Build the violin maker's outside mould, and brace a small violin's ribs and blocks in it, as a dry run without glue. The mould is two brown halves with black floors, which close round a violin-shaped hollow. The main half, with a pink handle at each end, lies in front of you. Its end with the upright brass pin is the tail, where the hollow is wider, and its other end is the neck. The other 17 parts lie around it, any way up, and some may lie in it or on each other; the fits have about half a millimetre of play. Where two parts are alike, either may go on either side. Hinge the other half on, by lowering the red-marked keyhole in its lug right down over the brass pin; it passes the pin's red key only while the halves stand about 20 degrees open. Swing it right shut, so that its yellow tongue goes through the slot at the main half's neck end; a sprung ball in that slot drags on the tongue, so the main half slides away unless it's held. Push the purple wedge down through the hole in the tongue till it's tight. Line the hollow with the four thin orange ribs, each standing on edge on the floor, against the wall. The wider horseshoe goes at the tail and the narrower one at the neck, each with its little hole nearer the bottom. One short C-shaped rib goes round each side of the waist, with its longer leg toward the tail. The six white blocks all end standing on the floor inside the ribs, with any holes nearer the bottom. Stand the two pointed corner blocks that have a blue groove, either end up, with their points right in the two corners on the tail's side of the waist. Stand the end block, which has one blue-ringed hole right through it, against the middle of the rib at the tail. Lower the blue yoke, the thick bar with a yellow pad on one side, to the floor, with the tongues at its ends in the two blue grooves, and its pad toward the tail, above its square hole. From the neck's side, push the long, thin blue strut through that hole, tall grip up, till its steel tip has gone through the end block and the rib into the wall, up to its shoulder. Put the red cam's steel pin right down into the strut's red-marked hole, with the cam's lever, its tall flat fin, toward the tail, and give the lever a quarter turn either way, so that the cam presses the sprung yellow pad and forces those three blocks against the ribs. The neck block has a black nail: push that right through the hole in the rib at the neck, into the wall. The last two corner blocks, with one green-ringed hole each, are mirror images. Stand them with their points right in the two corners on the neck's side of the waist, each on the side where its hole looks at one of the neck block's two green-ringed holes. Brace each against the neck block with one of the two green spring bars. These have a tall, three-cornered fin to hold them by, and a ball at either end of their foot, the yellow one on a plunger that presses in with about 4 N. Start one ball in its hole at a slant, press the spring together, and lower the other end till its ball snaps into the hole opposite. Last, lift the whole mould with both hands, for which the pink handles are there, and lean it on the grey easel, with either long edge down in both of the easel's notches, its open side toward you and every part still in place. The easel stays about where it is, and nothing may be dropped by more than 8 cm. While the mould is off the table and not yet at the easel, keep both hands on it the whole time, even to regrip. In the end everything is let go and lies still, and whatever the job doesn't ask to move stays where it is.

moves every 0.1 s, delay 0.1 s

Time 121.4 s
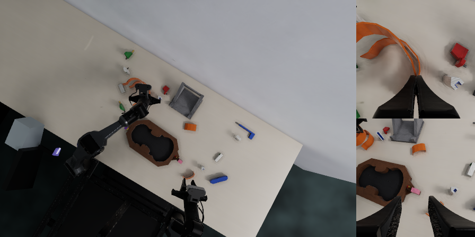C585 R513768200496576565593527474037 L453804309500588548599506489002

R514498499502506500500 L481482478499505503499
R513500500502506500500 L479485473498506503499
R515502500502507500500 L474485466498507504499
R511502500502505500500 L483488475499505502499
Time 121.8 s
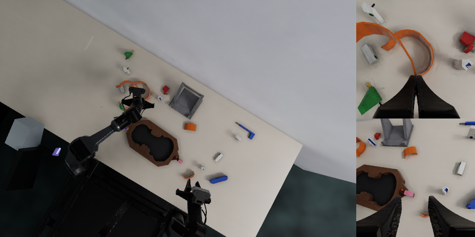C585 R518768199501576565590528467037 L445798302498589546598510484002

R507501501502503499500 L487491472499505501499
R503499502 L487494466498506500499
R502498502 L484495458496507500499
R501498502 L490496469497506499499
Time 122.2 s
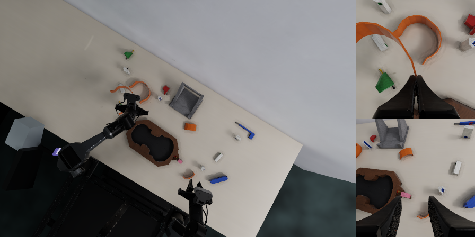C585 R520769198503575566589528464037 L439795293498590544597512479002

R501498502 L502499469497506496499
R501498502 L510503465496506494499
R501498502 L514505457495507492499
R501498502 L512504467496505493499
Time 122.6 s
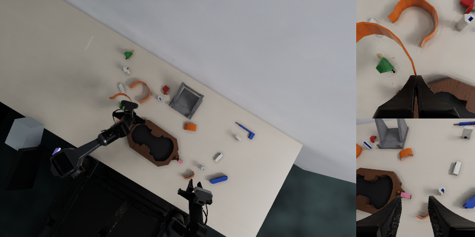C585 R520769198503575566589528464037 L438795282502592540596509473002

R501498502 L518503470496505493499
R501498502 L524502470496506493499
R501498502 L530503464496507492499
R501498502 L524502472497505493499
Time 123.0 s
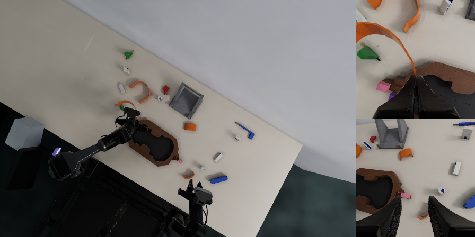C585 R520768198503575566589528464037 L443796273509593535594503467002

L525501472497506494499
L527499471498507494499
L532497467498509494499
L528497475498507494499
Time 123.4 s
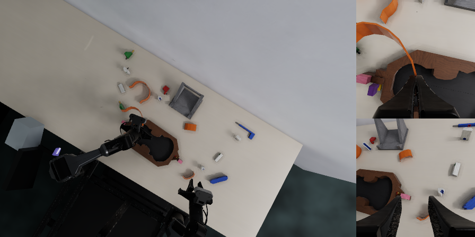C585 R520768199504575566589528464037 L451796263516594530592498460002

L528495475499509495499
L529495472500511497499
L532493466501514497499
L524495474501511498499
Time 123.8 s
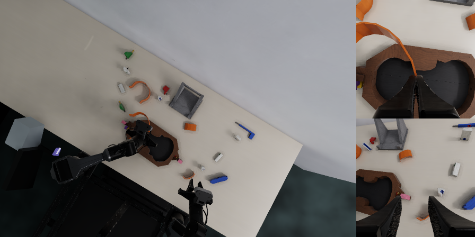C585 R520768199504575567589528464037 L459795255522594527587493452003

L520494473502512500499
L520493469503514501499
L520493469503515501499
L520492466504517501499
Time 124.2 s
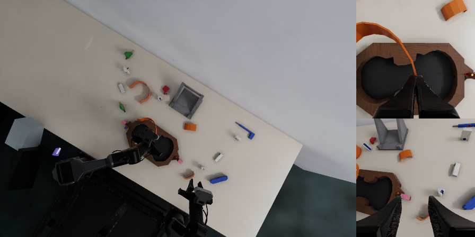C585 R520768199504575567589528464037 L467792246527593525580493440003

L520492465506519502499
L515494472506515502499
L515497471507517502499
L515499469509518503499
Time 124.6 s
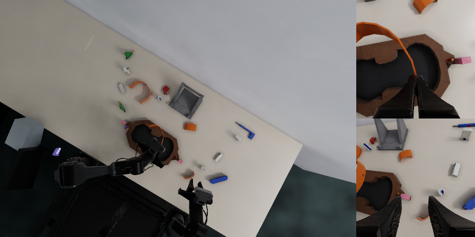C585 R520768199504575567589528464037 L473790235530592524568497427003

L516508465511521503499
L517516463511521503499
L512515474509516501499
L510521483506512500499
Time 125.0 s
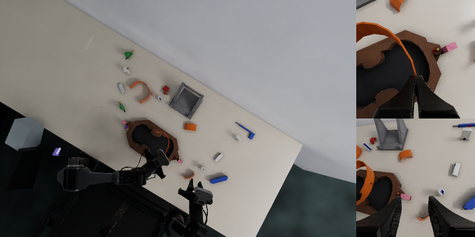C585 R520768199504575567589528464037 L477792225531591526553506416003

L507525488504509499499
L504529490503507500499
L503527491503506500499
L503520491502505499499
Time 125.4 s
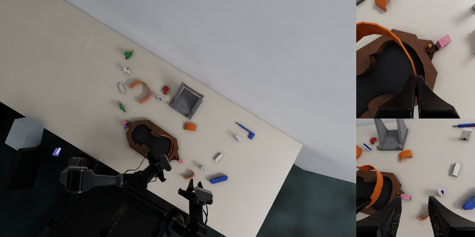C585 R520768199504574567589528464037 L479799221533591527543511410003

L502517493501503498499
L501514495
L500514496
L500513496
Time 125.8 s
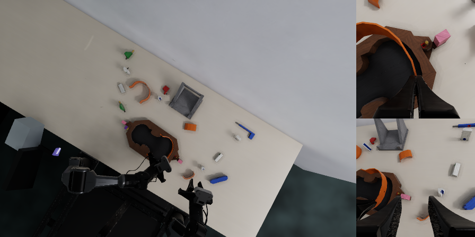C585 R520768199504574567589528464037 L479804219534590527541512409003

L500512496500502499499
L500512496
L500512496
L500509496
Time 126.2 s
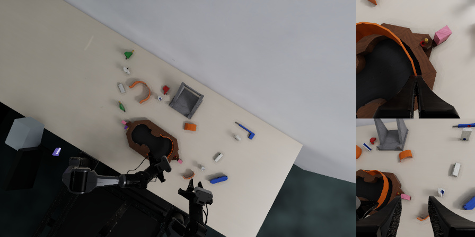C585 R520768199504574567589528464037 L479807219534590527540512409003

L500506496
L500504496
L501504497
L501503497
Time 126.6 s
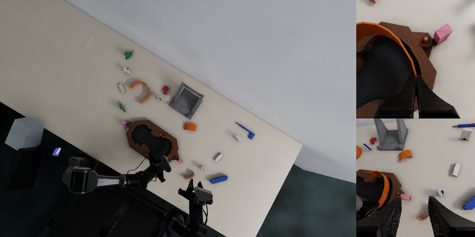C585 R520768199504574567589528464037 L478808219534590527540512409003

L501503497
L500503497
L500503497
L500503497
L500503497
L501503497
L501502497
L501501498
hold
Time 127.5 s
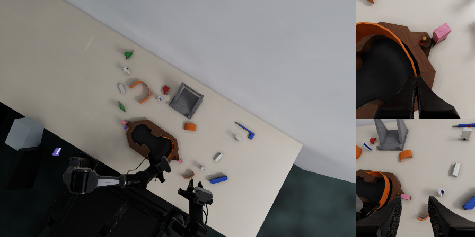C585 R520768199504574567589528464037 L479809218535590527540512409003

hold
hold
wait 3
L500504501
L500507501
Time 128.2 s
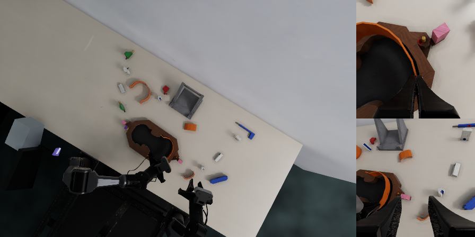C585 R520768199504574567589528464037 L479809218535590526539511409003

L500508502
L501506502
L501505502
L501504502
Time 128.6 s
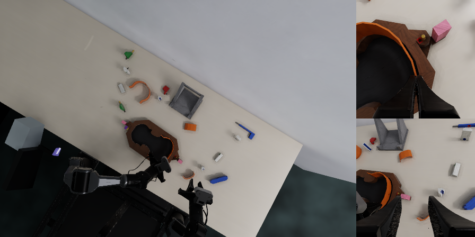C585 R520768199504574567589528464037 L479811218535590526539512409003

L500504502
L500503502
L500502500
L501501499
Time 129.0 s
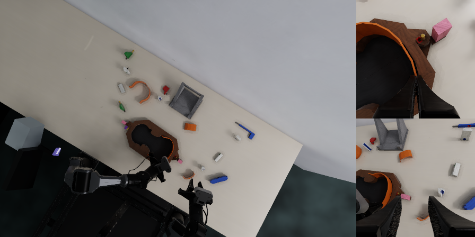C585 R520768199504574567589528464037 L479812218535590526539511409003

L502500498
L503500497
L504498498
L505498497
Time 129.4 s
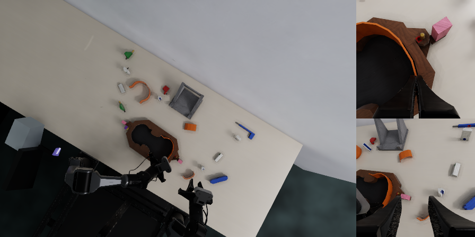C585 R520768199504574567589528464037 L479813218535590527539512409003

L504498499
L503497500499500499499
L503497501498500497499
L502497501497500496499
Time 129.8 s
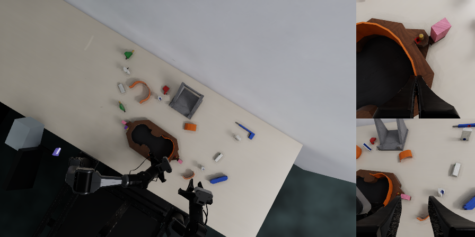C585 R520768199504574567589528464037 L479813218535590526539512409003

L502497500496500494499
L502496500496500493499
L501494500496499493499
L501494501496499494499
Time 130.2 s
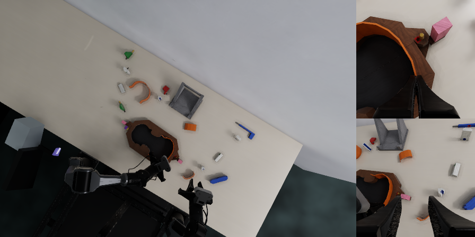C585 R520768199504574567589528464037 L479815218539589524539507408003

L501494501496500494499
L500494502496500494499
L500495502497499495499
L499495502498499496499
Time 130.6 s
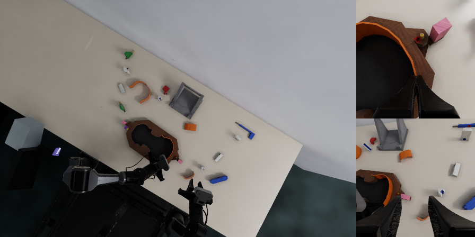C585 R520768199504574567589528464037 L479815218543588520539503408003

L499496502499499497499
L499498502
L500501502
L500503502
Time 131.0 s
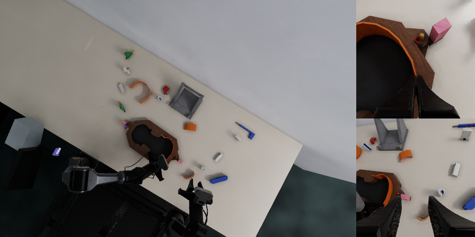C585 R520768199504574567589528464037 L479815218545587520539501408003

L500502502
L500504501
L500507499
L500507499
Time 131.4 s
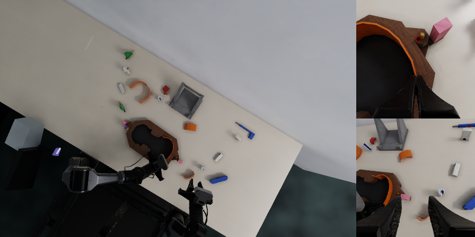C585 R520768199504574567589528464037 L479816218546587520539500408003

L500506500
L500505500
L500503500
L500502500
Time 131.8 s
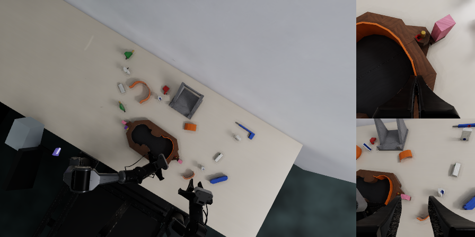C585 R520768199504574567589528464037 L479818218546587520540500408003

L500502500
L500502500
L500502500
L500502500
L500502500
L500502500
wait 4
L500500500
L501498500
hold
hold
L501499500500500499519
L501499500500500499519
L500498501500500499513
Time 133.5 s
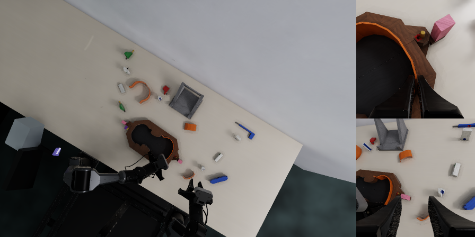C585 R520768199504574567589528464037 L479818218546587520540500408013

L500495501
L499495502
L499495502
L498493501
L497491501
L495487500
L493483499
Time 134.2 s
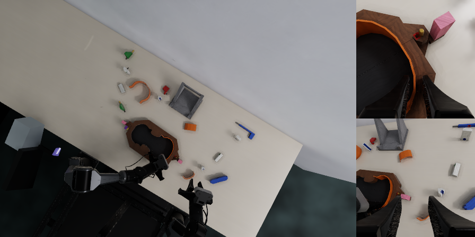C585 R520768199504574567589528464037 L479819218546587519539500408020

L491477498
L488474497
L488477498
L489480499
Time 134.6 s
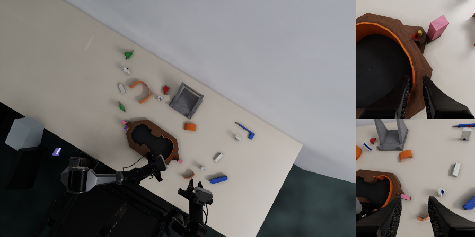C585 R520768199504574567589528464037 L477814217547586519539499408020

L492484509502498502500
L494486519504497504500
L496487533505497505500
L500485543505496506500
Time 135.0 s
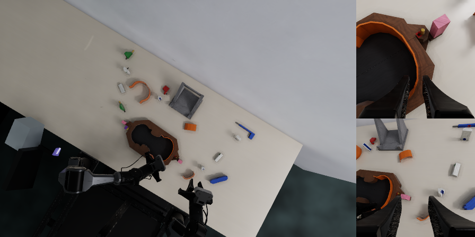C585 R520768199504574567589528464037 L475812219544587521539502408020

L500487538504496505500
L498491538504497506500
L496493540503497507500
L496493544503498508500
